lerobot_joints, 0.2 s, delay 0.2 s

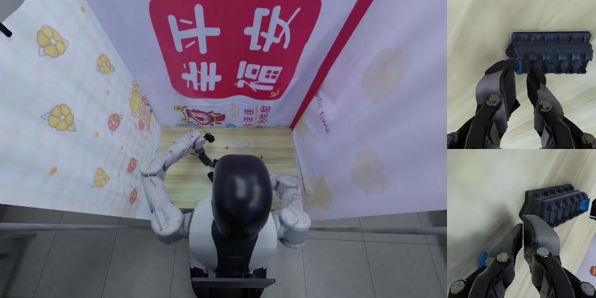R joints -37 -72 7 -78 -112 -29 8, 404 122 20, 26 67 -69, 57 48 67, 0. L joints 13 -59 1 -69 15 -9 -70, 474 198 57, 1 -2 -100, -75 -66 0, 8. Camera -7 28 1303, 38 1 -92, 1 -100 -1
{"right_j1.pos": -37.3, "right_j2.pos": -72.3, "right_j3.pos": 7.0, "right_j4.pos": -77.8, "right_j5.pos": -112.1, "right_j6.pos": -29.5, "right_j7.pos": 7.6, "right_grip.pos": 0, "left_j1.pos": 13.3, "left_j2.pos": -59.2, "left_j3.pos": 0.8, "left_j4.pos": -69.2, "left_j5.pos": 15.0, "left_j6.pos": -8.9, "left_j7.pos": -69.6, "left_grip.pos": 7}

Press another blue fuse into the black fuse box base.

{"right_j1.pos": -26.5, "right_j2.pos": -66.7, "right_j3.pos": 11.6, "right_j4.pos": -74.7, "right_j5.pos": -95.8, "right_j6.pos": -55.2, "right_j7.pos": 2.1, "right_grip.pos": 0, "left_j1.pos": 14.5, "left_j2.pos": -52.2, "left_j3.pos": -7.6, "left_j4.pos": -79.3, "left_j5.pos": 9.4, "left_j6.pos": 5.6, "left_j7.pos": -60.4, "left_grip.pos": 5}
